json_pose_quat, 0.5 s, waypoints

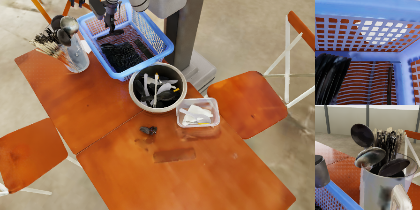R 324 -243 214, 66 56 -50, 65 -76 1, 31. L 235 -146 71, 13 -26 -96, -19 -95 23, 41. Camera 629 697 916, -30 -33 -89, -75 66 0
{"right": {"position": [0.324, -0.243, 0.214], "rotation": [0.169, -0.812, -0.302, -0.470], "gripper": 0.031}, "left": {"position": [0.235, -0.146, 0.071], "rotation": [0.125, 0.985, -0.086, 0.077], "gripper": 0.041}}

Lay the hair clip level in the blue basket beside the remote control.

{"right": {"position": [0.324, -0.242, 0.214], "gripper": 0.032}, "left": {"position": [0.251, -0.003, 0.171], "rotation": [0.130, 0.985, -0.031, 0.109], "gripper": 0.042}}
